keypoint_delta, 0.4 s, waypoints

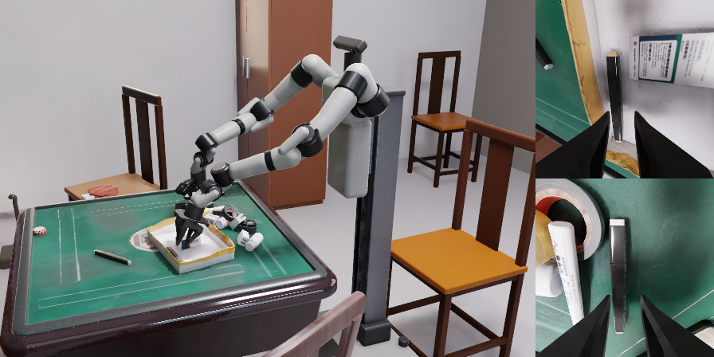R -257 811 1937, 1 100 0, -84 0 54, 33. L -268 788 1568, -36 91 -18, 82 40 41, 27. Camera 840, 0 34 94, 100 0 0

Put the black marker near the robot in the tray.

R503512495489501505506500493 L526481499541515507469494520
